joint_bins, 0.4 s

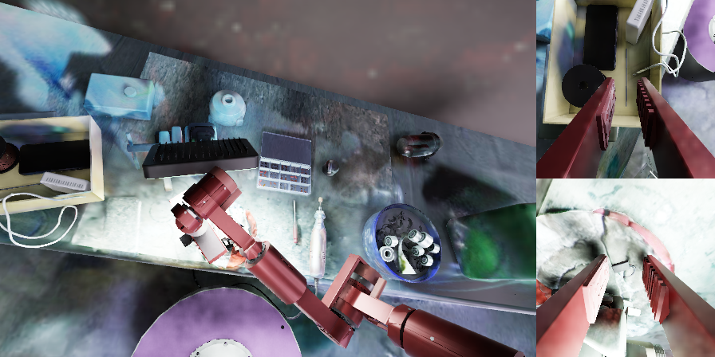R joints 152 -103 -124 -82 -5 109 -77, 434 -43 28, 5 -12 -99, 93 36 0, 28. L joints 5 77 -86 -87 -50 123 65, 616 390 246, 0 -47 -88, -100 -1 0, 17. Base. Head -20 72. Camera 327 -21 744, 28 -30 -91, -26 -94 23

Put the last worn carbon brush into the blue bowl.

128 129 128 129 128 126 128 78 128 128 128 128 128 128 128 46 128 128 128 128 128
